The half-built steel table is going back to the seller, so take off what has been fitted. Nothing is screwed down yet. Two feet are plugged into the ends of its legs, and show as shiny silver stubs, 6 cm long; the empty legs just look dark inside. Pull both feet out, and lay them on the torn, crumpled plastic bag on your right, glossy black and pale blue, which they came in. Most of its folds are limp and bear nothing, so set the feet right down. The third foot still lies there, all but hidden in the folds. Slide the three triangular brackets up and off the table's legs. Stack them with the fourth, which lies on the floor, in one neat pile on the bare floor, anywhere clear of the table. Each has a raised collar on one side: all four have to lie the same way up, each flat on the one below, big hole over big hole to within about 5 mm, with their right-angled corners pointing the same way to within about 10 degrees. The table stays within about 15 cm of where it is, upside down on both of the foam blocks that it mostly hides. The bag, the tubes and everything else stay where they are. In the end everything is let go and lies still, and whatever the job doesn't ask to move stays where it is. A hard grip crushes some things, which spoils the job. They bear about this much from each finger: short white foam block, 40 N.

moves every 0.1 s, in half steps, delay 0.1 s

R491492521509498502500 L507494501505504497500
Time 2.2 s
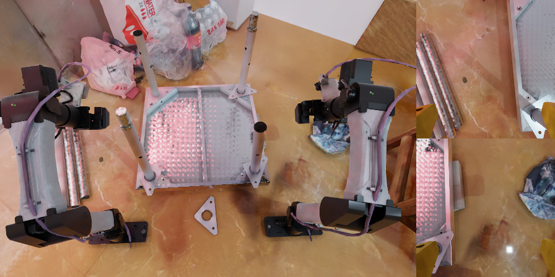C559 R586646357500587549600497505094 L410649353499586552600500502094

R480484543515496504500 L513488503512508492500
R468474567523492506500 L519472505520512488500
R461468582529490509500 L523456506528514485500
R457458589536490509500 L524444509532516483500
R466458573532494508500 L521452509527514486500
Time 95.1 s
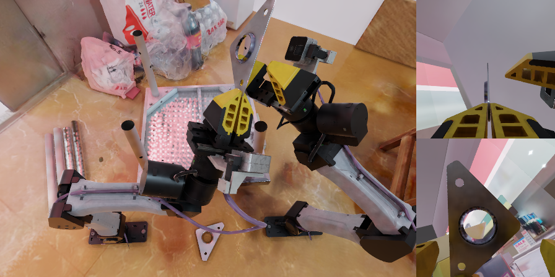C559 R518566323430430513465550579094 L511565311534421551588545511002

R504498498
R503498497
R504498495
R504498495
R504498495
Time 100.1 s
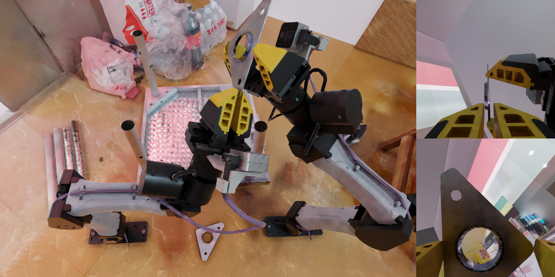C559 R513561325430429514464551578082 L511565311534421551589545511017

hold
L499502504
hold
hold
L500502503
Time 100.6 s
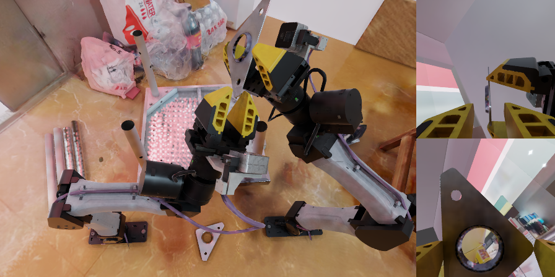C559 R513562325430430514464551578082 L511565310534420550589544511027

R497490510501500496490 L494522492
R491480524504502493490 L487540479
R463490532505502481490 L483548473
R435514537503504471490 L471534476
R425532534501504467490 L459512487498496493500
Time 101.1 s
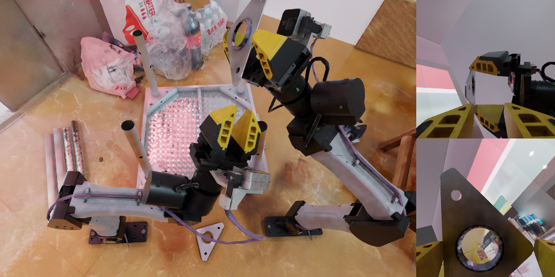C559 R511557328428431513467549580082 L513574306538422550587548510027

R418554533502504463490 L454496496498496490500
R417564528506504461490 L462490502498496490500
R417568522510504459490 L472490503498496493500
R420572515512504461490 L464488512493502496500
R426576511515502460490 L452482523487506500500
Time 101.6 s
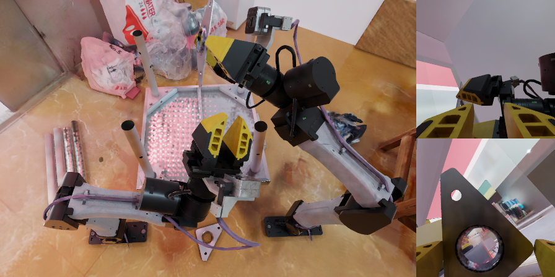C559 R498565334417447514480554582082 L509574305534421551589545510027

R430580507516502462490 L438476532482512500500
R452556505514502473490 L448478525486510499500
R454560499514500473490 L451484535480512499500
R457562496516498474490 L460494542476514504500
R450574495519496471490 L461498551471516507500
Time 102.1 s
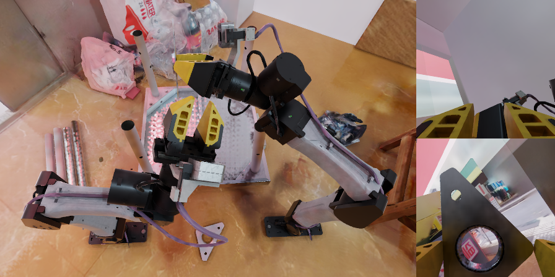C559 R487577335408464512492551586082 L498568309533423555592540501027

R459562497515496476490 L467500540476512504500
R457574498513496475490 L462498536474514500540
R458580494514496473490 L468500539472514500540
R454592490517494470490 L459498547469514500540
R460582492513494475490 L462494536476510498528
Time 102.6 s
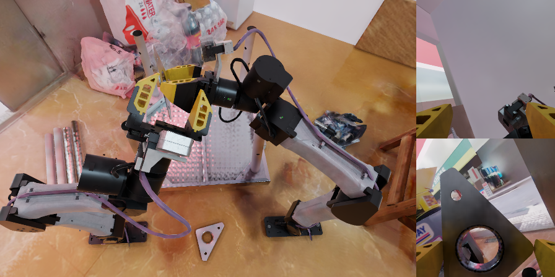C559 R480588334403478508498542591082 L489567317538433564591539487075

R461592494513494472490 L452486533475510492519
R464596491513492472490 L455488533472510490505
R462604484517490470490 L453490539469510490500
R469586487513490475490 L460494529475508492500
R472590484513490475490 L460494527474508491500
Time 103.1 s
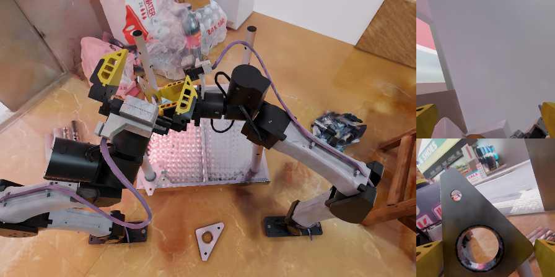C559 R474601332400492504501536593082 L480564323537440571593530478094

R474592481516488474490 L461496525472510490500
R474604476517486473490 L459496528468510489500
R478586479513488477490 L464500522474508491500
R482590478513486477490 L466504519474508491500
R485592474515484476490 L469510519472508490500
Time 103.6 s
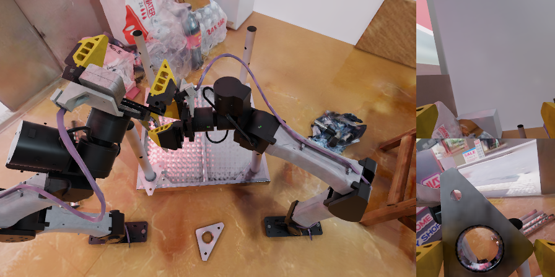C559 R470614329400507499501527596082 L473561327536449578593519469094

R484602469516482474490 L468510520469508490500
R486586473512484479490 L472510515474506491500
R490588471512482479490 L477512512478506492500
R493592468515482479490 L484516510481504495500
R495600462516478477490 L484514510483504496500
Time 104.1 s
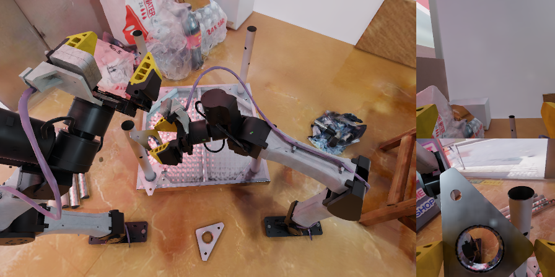C559 R468629325403523493497517598082 L468562329537459583593507463094

R497584466514482480490 L482508506487502497500
R500584469512482479490 L483504504493500496500
R502586466514480480490 L490506502
R505598460516478477490 L490504502
R504584467511482480490 L490502502
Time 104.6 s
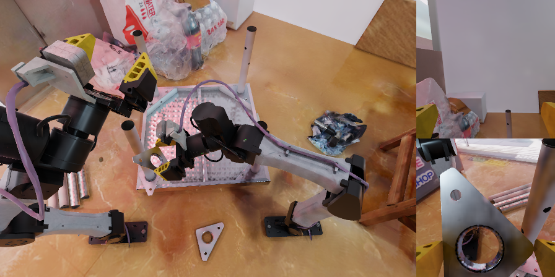C559 R468643318408536486488509599082 L466563330537462585592503461094

R508584468511480480490 L490502502
R511584468514480480490 L492502501
R515596460513476477490 L494500501
R520606454516474474490
R525608454516474474490
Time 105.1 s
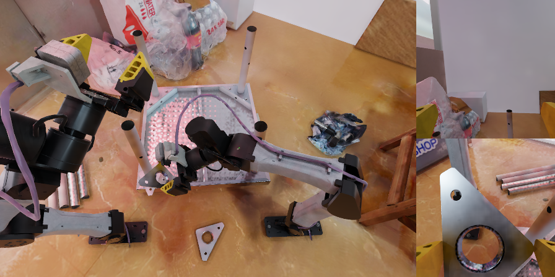C559 R469656312415548478476502597082 L465563330536462585592502462094

R527604455516474474490
R530600455515472476490
R531596456515470476490
R534592458515472476490
R540594455515470476490
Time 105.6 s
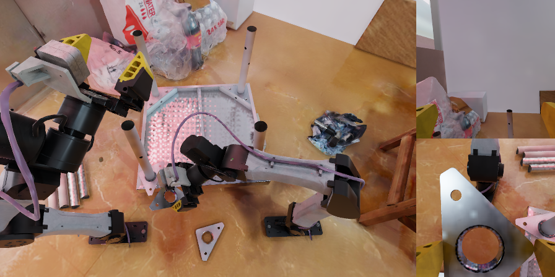C559 R473671304427562472460495592082 L465563330536462585592502462094

R545594454516468474490
R544588459512472476490
R547588459513470475490
R551590457514468473490
R547578461512470476490
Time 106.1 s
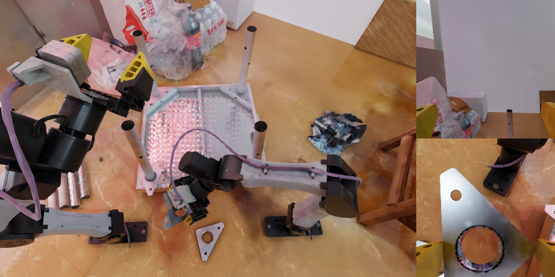C559 R478682297439573468446491583082 L465563330536462585592502462094

R556580461512468473490
R562582460513466472490
R555570465509472476490
R563574464510468472490
R569576464513464472490
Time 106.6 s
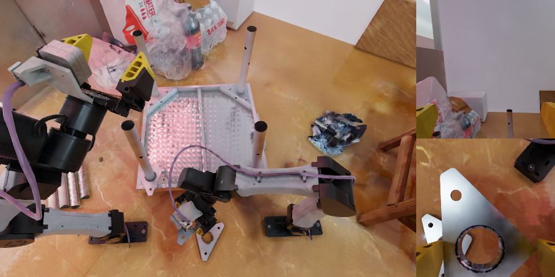C559 R484693290454582466430490570082 L465563330536462585592503462094

R573580462514460470490
R576580464513460469490
R564564475507472472490
R551558485505480478490
R541554488501488483490
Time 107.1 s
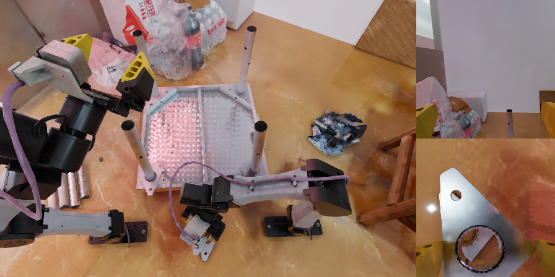C559 R491703285471590467415492553082 L465563330536462585592503462094

R537556489500490484490
R530550489499492486490
R523538491496494489490
R520532491496496492490
R522532489495498491490
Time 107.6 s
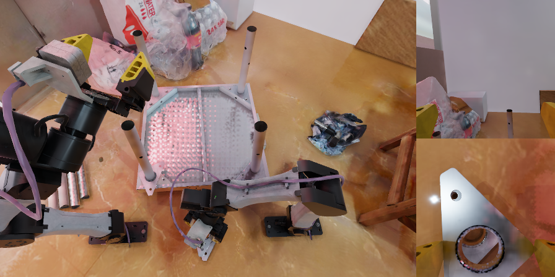C559 R493709284476592469412494548082 L465563330536462585592503462094

R523536491495500491490
R523538491495500491490
R523538491495500491490
R520530491495500491490
R520524491495500491490
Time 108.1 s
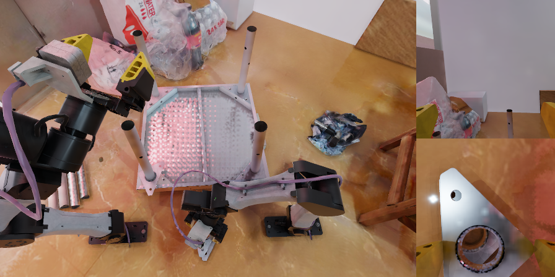C559 R494712284476592469412494548082 L465563330536462585592503462094

R522520489495500491490
R525518489493500489490
R525520489493500489490
R525520489493500489490
R522516489493500489490
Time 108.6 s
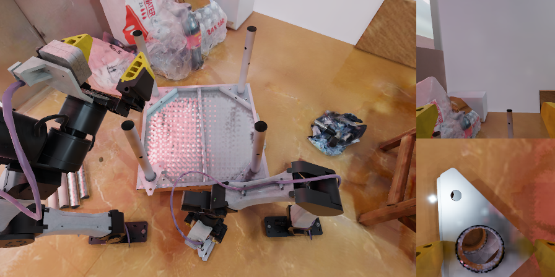C559 R494714284477592469412494548082 L465563330536462585592503462094

R515508491494500495490
R509502492494500498490
R506500492
R501496496
R500494497
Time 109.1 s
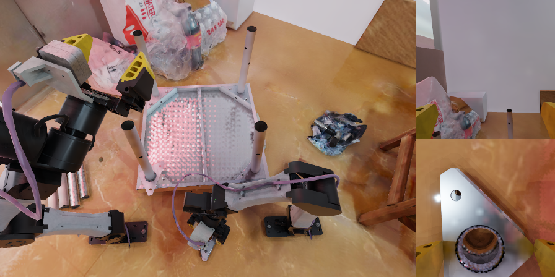C559 R496716283480592467412498547082 L465563330536462585592503462094

R498496499
R497496500
R497496500
R499496502
R499496502
R499496502
R499496502
R499496502
R499496502
R499496502
R499496502
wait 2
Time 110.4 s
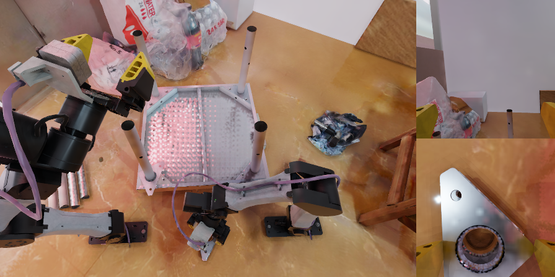C559 R496715283479592466412498547082 L465563330536462585592503462094

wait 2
R498504499
R498508499
R500514497500500497490
R503520497
R502522494
R504522495
R504520495
R504520498
R503518497
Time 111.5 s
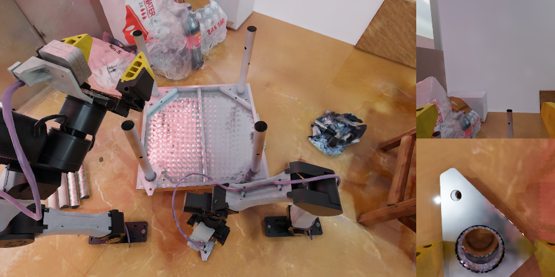C559 R496715283479592466412497548082 L465563330536462585592503462094

R503518497
R504516498
R504512498
R503506500
hold
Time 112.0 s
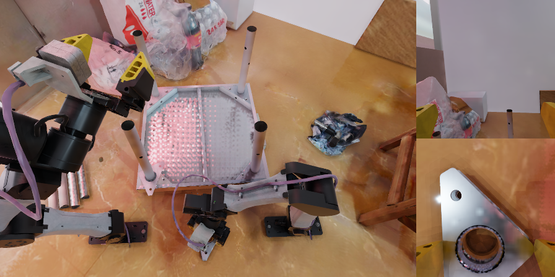C559 R496718282481592466412499548082 L465563330536462585592503462094

hold
hold
R500500500500498500514
R500500500500498500513
R500500500500498500512
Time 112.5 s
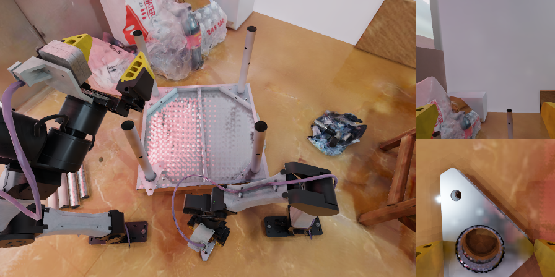C559 R496718282481592466412499548087 L465563330536462585592503462094

hold
hold
hold
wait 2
R500480500
R500462500
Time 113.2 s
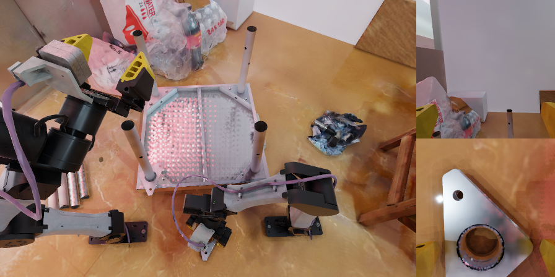C559 R496718282481592466412499547093 L465563330536462585592503462094

R495430503502500504500
R491402505502502507500
R475398518510502516500
R465412530518504522500
R456442547527508527500
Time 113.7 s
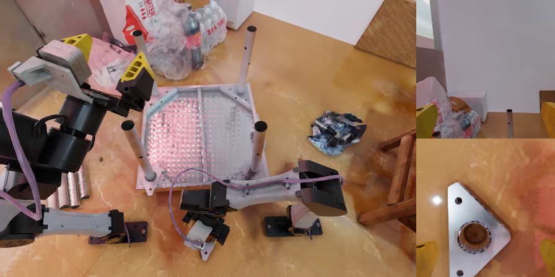C559 R493706283476591467412494547093 L465563330536462585592503462094

R448460560536512532500
R436460569541514539500
R422456573544514547500
R419452573546516548460
R420454572547518549460
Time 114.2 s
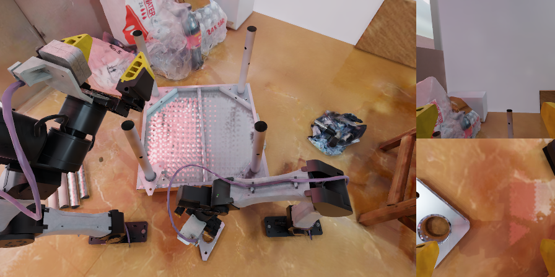C559 R485701290461591484416472547085 L465563330536462585592503462094

R423456568547522549474
R424454567547522549495
R425450560548524552500
R426448558548524552500
R431452552546526551500
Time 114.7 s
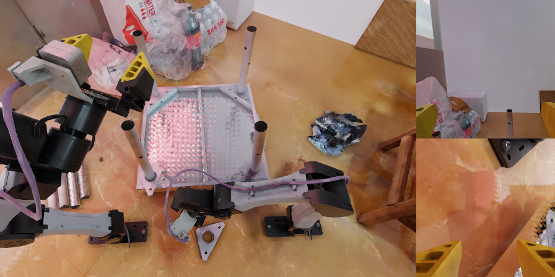C559 R474698298441580510430443543050 L465563330536462585592503462094

R434454549546528551500
R437456544546528551500
R444454539545530553500
R449446536545530555500
R454438534544532557500
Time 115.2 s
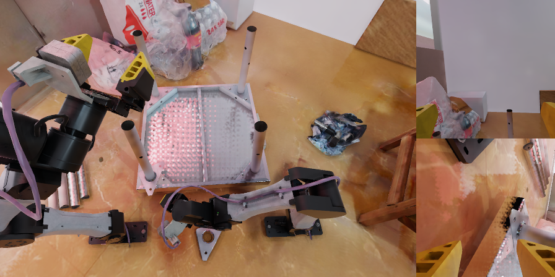C559 R466698301427560533448420531050 L465563330536462585592503462094

R460432532544534557500
R466426532544536557500
R476422532541538557500
R483420533541540557500
R493416533538544555500
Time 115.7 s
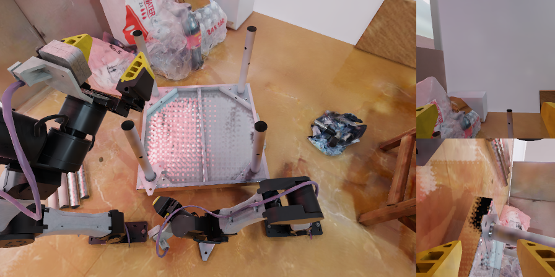C559 R459696301422531553471405513050 L465563330536462585592503462094

R500416534535546555500
R506418531524538546500
R507422526512528541500
R509428520503520534500
R509444515500516526500
